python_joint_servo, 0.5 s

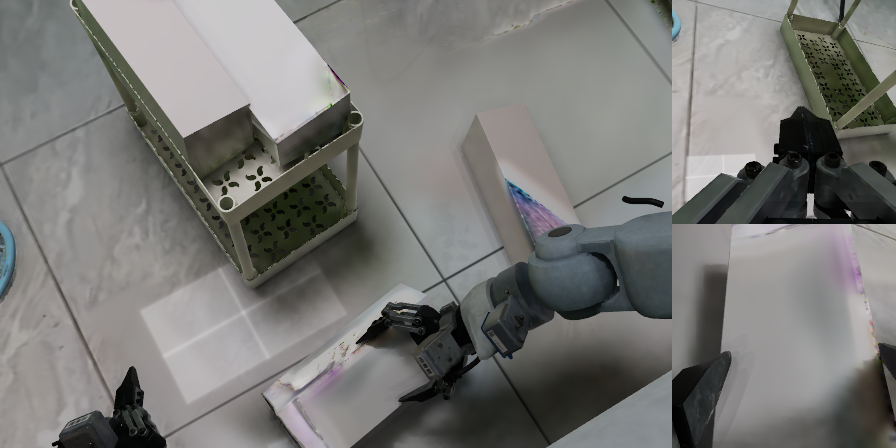R joints -47 32 -43 93 -5 14 -18, 253 -85 100, 13 73 -67, 93 14 34, 93. L joints 100 -66 -29 -111 -37 13 8, 378 179 218, 81 -36 -47, -19 -91 38, 0. Camera 118 57 1185, 29 -17 -94, -50 -87 0
right.servo_j([-0.820, 0.566, -0.757, 1.628, -0.094, 0.247, -0.310])
right.gripper.move(0.093)
left.servo_j([1.741, -1.156, -0.498, -1.941, -0.645, 0.224, 0.137])
left.gripper.move(0.000)

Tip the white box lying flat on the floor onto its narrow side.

right.servo_j([-0.927, 0.464, -0.739, 1.769, -0.047, 0.188, -0.362])
